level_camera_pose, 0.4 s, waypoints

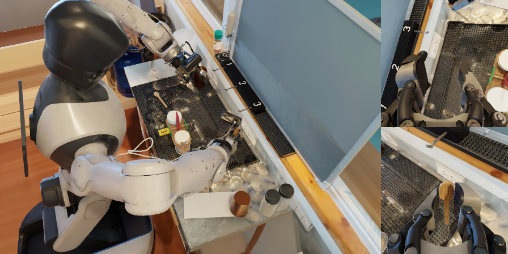R 172 898 682, 48 33 81, 86 1 -51, 21. L 43 800 825, 68 56 -48, -72 39 -57, 43. Camera 1082, 0 78 62, 100 0 0
R543725421548533581586501449021 L511700456568556452428539443043

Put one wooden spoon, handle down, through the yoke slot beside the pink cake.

R525719422515513598599497486000 L516701477580554474456522413044
